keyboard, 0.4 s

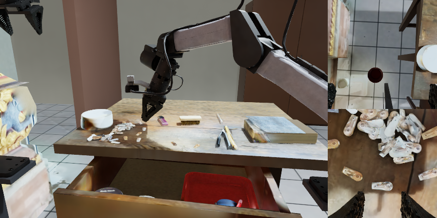R -59 240 726, -40 92 -1, -5 -1 100, 38. L -425 -26 752, 5 88 47, 99 1 -11, 94. Camera 287, 0 29 96, 100 0 0

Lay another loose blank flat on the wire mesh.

R> a2 f10
